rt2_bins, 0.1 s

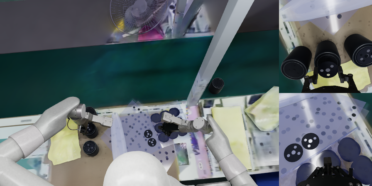R 368 -124 25, 22 71 -67, 96 -29 0, 0. L 384 251 115, 1 0 -100, -99 17 -1, 45. Camera 33 -3 1293, 40 -2 -92, -9 -100 -2

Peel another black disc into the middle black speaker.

0 127 128 126 127 129 128 255 128 128 127 128 128 128 115
